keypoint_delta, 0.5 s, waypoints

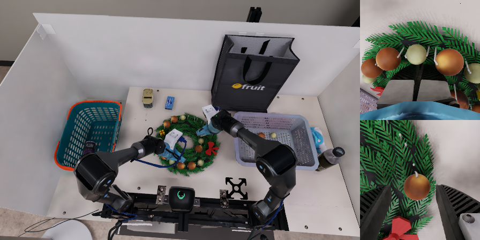R 158 915 475, -3 96 29, 94 -8 34, 56. L -10 942 360, 36 92 18, -78 19 59, 0. Camera 974, 1 86 51, 100 -1 0

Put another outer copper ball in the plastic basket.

R501514506496500502504498505 L492515490487507483487507483
